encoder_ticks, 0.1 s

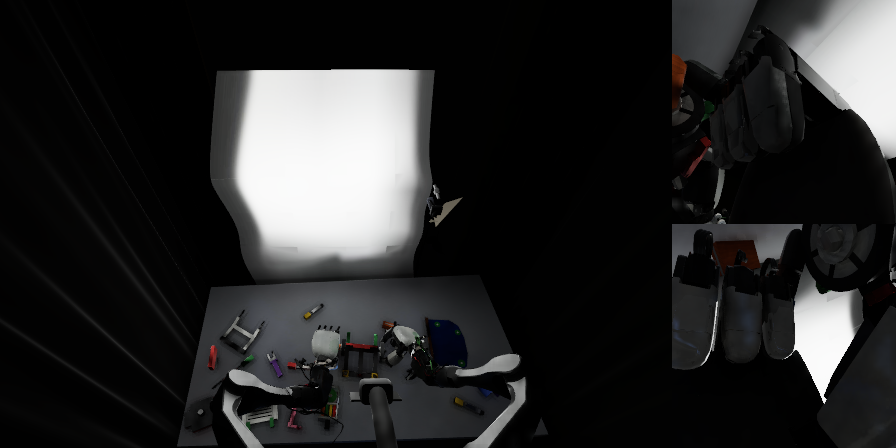R joints -58 -70 66 48 46 -57, 439 -121 29, 9 85 -53, -98 16 9, 59, tips 29 118 76, 32 34 83, 25 75 10, 40 75 -2, 55 74 -18. L joints 51 -88 66 -47 -74 110, 463 58 29, 29 -65 -70, 90 -7 43, 19, tips 35 -96 68, 35 -49 70, 16 -73 11, 31 -72 -4, 44 -72 -18. Camera -56 55 1193, 70 -2 -71, -4 -100 -2
1390,1249,2796,2599,2573,1401,59,29,118,76,32,34,83,25,75,10,40,75,-2,55,74,-18,2624,1042,2800,1512,1207,3295,19,35,-96,68,35,-49,70,16,-73,11,31,-72,-4,44,-72,-18

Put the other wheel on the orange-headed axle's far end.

1393,1246,2799,2594,2564,1410,14,29,118,76,32,34,83,25,75,10,40,75,-2,55,74,-17,2626,1042,2800,1510,1208,3296,0,35,-96,68,35,-50,70,16,-73,11,30,-72,-4,44,-72,-18
